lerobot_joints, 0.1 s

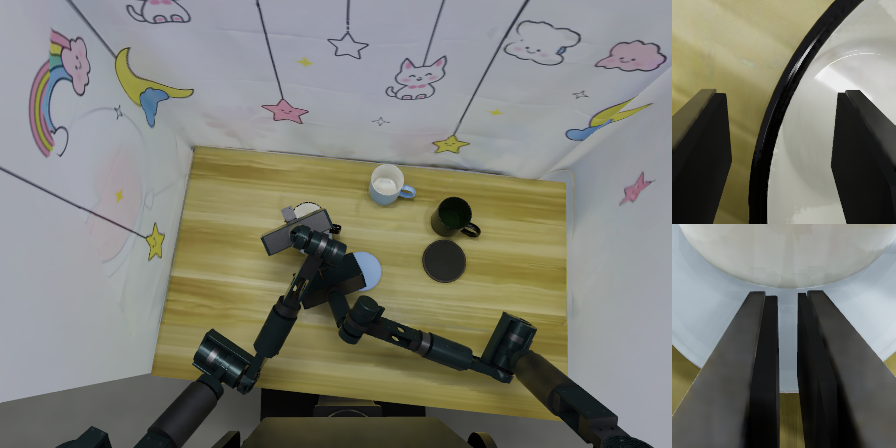R joints -67 97 25 -92 -18 75 49, 425 67 20, 70 25 -66, 34 -94 0, 4. L joints 50 114 112 74 -162 109 -49, 477 124 68, 28 13 -95, 41 -91 -1, 30. Camera 224 25 1170, 23 0 -97, -1 -100 0
{"right_j1.pos": -66.8, "right_j2.pos": 97.1, "right_j3.pos": 24.5, "right_j4.pos": -92.2, "right_j5.pos": -17.6, "right_j6.pos": 75.1, "right_j7.pos": 49.3, "right_grip.pos": 6, "left_j1.pos": 49.7, "left_j2.pos": 113.8, "left_j3.pos": 112.4, "left_j4.pos": 74.2, "left_j5.pos": -161.7, "left_j6.pos": 108.9, "left_j7.pos": -49.0, "left_grip.pos": 37}

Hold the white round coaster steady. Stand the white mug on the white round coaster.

{"right_j1.pos": -66.6, "right_j2.pos": 97.3, "right_j3.pos": 24.6, "right_j4.pos": -92.7, "right_j5.pos": -17.2, "right_j6.pos": 76.2, "right_j7.pos": 48.7, "right_grip.pos": 5, "left_j1.pos": 49.2, "left_j2.pos": 113.8, "left_j3.pos": 112.6, "left_j4.pos": 74.7, "left_j5.pos": -162.0, "left_j6.pos": 109.9, "left_j7.pos": -48.9, "left_grip.pos": 37}
